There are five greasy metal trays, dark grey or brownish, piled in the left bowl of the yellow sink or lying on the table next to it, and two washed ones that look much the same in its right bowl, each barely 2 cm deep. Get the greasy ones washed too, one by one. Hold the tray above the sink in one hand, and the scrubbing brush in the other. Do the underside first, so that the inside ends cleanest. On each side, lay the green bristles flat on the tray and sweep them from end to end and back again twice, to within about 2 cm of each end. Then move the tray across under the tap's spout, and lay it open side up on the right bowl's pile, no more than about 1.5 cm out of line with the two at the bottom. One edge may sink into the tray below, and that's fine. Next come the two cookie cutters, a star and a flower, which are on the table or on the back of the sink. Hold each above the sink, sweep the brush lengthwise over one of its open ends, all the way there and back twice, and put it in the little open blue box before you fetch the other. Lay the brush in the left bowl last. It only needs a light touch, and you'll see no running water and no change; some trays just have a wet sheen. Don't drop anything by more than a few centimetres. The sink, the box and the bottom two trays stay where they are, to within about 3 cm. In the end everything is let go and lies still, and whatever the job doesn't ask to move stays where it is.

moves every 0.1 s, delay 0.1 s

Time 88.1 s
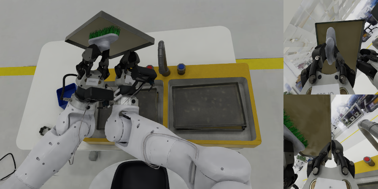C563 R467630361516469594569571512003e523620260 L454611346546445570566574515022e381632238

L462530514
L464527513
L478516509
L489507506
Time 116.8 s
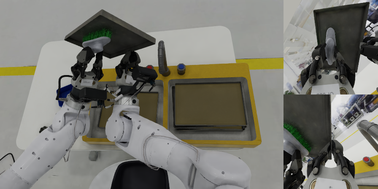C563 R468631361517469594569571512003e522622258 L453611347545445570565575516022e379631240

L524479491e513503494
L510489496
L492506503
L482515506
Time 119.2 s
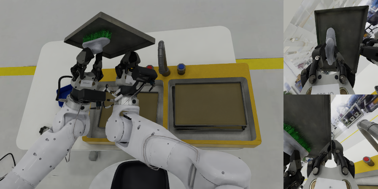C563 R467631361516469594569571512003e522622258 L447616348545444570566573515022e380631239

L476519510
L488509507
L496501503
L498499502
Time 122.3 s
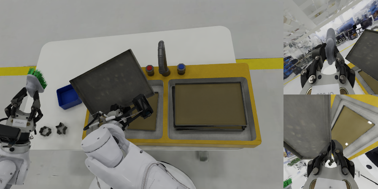C563 R457673327506573568537562430002e521633233 L399617322536461585587548486022e349618200

R509515477475501509499e504500499 L491499495491503491490
R513513481475502509499e516493516 L493499496492503491490
R528506493477506504499 L495499497492503491490
R540501503478509500499 L495500498492503491490
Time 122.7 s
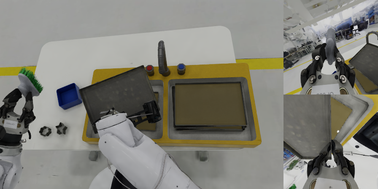C563 R460680318497592540529539413002e524632235 L395616322534466588591535478022e347615197

R549496511479512497499e536469552 L496500498492504490490
R556493516480514495499e552446568 L497500498492504490490
R570492519484513493499 L498500499492503490490
R578492519489511492499 L499500499493503490490
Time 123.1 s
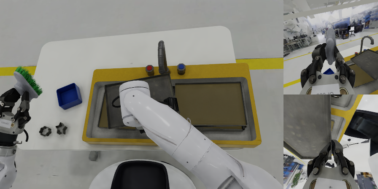C563 R482681319503600506512506401002e540618251 L392616322533473590594517470022e345612195

R572498506493507496499e543466504 L499500500493504490490
R570500500496505498499 L499500500493505490490e493493500
R572502495498503498499 L499499500493505490490
R569503493 L500500500493505490490
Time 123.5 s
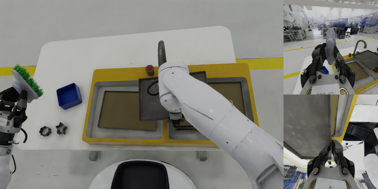C563 R506681318506600499505498400002e555607252 L391616323535477591594501465022e343611194

R568506491500502499499e537472478 L500500500493504489490
R568508491500503499499e533470479 L499500500493504489490
R548511494 L499500499494505490490
R526514497 L499500499494506490490
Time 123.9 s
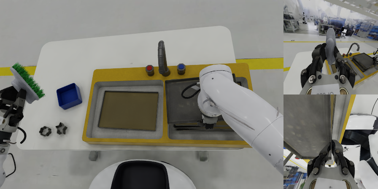C563 R534684315508600499502499400002e567598244 L390616324537481591589480459022e342609194

R505510497 L500501499496504494490
R502504499e501496502
Re501495503 L501501498
hold
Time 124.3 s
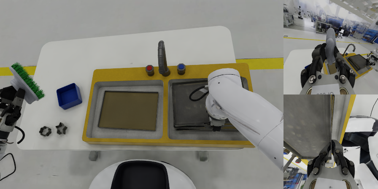C563 R534687314507600498503498400002e568597243 L390616324539483590587474457022e341608195

R502499501
hold
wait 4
R501504500
R502508500
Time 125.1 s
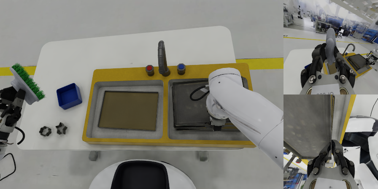C563 R535687314507600499502498400002e568596243 L390616324540483590587474457022e341608194

R502508499
R499506498e501494505
R499504498499500500527e501493505
R502501498499500499527
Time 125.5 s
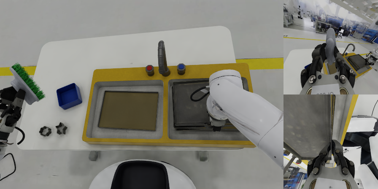C563 R535689314506600499502499400005e568596244 L390616324540483590587474457022e341608194

R502501499500500500521
R501501499500500500505
R500501498
R500501498
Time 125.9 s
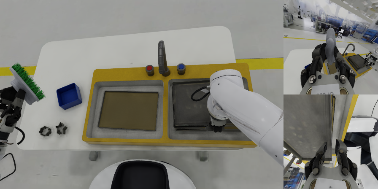C563 R535689314506600499501499400028e568595244 L390616324540483590587474457022e341608194

R499501498
R492489497 L499500501497502495490
R486478497 L499500501495504491490
R465478501500500500500 L497499501494505490490
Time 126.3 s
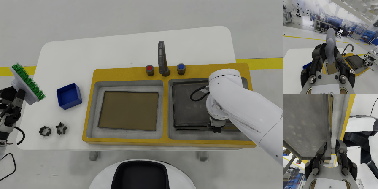C563 R534687313507600498501498400028e568595245 L390616324541483590584469456022e340607194

R449485503500502500500 L496500501493506490490
R433495503500501502500e477508529 L496501501493506490490
R433501503500501501500e472509532 L496502501493506490490
R435503504500500500500 L496502501493506490490
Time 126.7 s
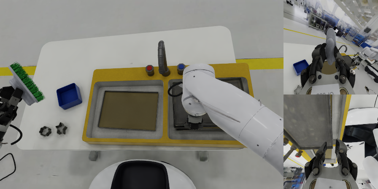C563 R512682316507600498496498400028e561597254 L389616324547485587572449453022e337605196

R434505504500501500500 L495501501494506490490
R434508502 L495501501494506490490
R433511500499500501500 L495501501493507490490
R435515500500501501500e453507525 L496500501493507490490
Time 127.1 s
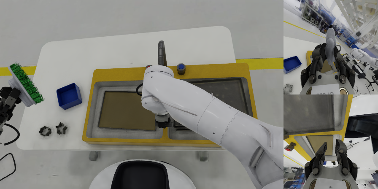C563 R488685318507600498493498400028e545603265 L388616325553486584558434452022e334602198

R436517500e450504523 L495500501494507491490
R440520500 L496500500494508491490
R439522499 L496501501494508490490
R449521496 L497501500493508490490
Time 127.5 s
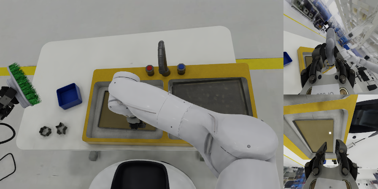C563 R467691320506600498491499400028e529605272 L386616325559485579544424453022e331599201

R460518495 L497502500493508491490
R480511496 L497501500493509491490
R492505496 L497502500493509491490
R499502498e498493505 L498502500493509491490
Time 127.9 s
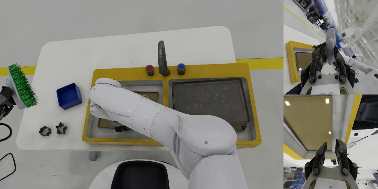C563 R454696320506600498492499400028e516607274 L385616325567484572524413458022e327595207

R499501498e498492506 L498502500493509491490e497499511
L498501501493510491490e499503510
L497499501494509490490
R499501498 L497500501494509491490
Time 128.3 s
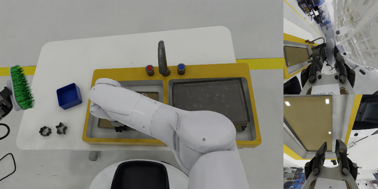C563 R454697320506600498492499400028e516606275 L385617324574481565508407465022e326594211

R499501498 L498501501493509492490
R499501498 L499500502493509492490e505512507
Re498493505 L499500501493510491490e508517506
Re498493505 L497498502496505494490
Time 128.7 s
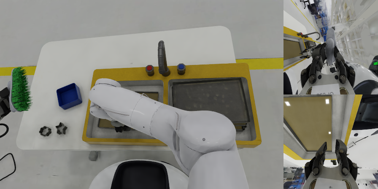C563 R454697319506600497492498400028e516605275 L386618324580478555489403477022e326596215

R501499503 L498499503
R500499502
hold
hold
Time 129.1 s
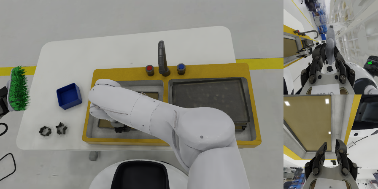C563 R454697319506600498492498400028e515604276 L385617325581478555488403478022e327597216

hold
R498504501500501500500
R496510501
R493518501
R492524500
R494526499
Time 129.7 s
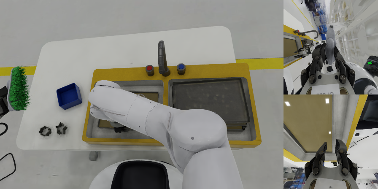C563 R452703321506600498491499400028e511606275 L385617325581478555488403478022e327597216

R497526498499501499500
R499520498
R499514498
R499509499
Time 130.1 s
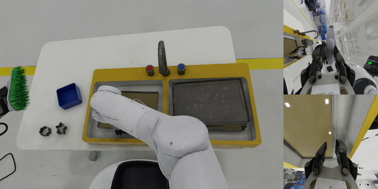C563 R451711321506600497490498400028e505608273 L385617325581478555488403478022e327597216

R500506499
R500503499500500500472
R500501499500500500472
R500501499500500500484
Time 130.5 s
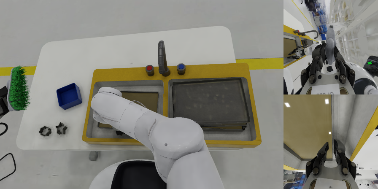C563 R451712320506600497490498400002e503608273 L385617325581478555488403478022e327597216

hold
hold
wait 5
R501485499
R501470499
